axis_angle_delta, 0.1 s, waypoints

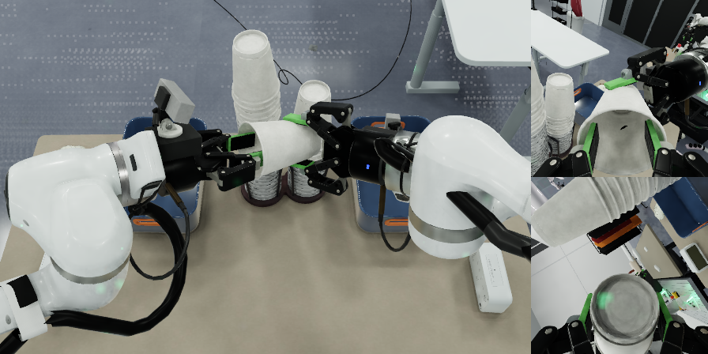R 496 -35 411, 45 86 -26, -52 1 -85, 69. L 465 15 431, 42 -86 -27, -80 -50 33, 56. Camera 0 -4 1058, 55 1 -83, 0 -100 -2

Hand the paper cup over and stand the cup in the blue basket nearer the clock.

right position: -0.2 0.2 0.1; rotation: 0.55 0.67 0.50 0.3; gripper: 7.0
left rotation: -0.51 -0.01 -0.86 0.9; gripper: 5.7
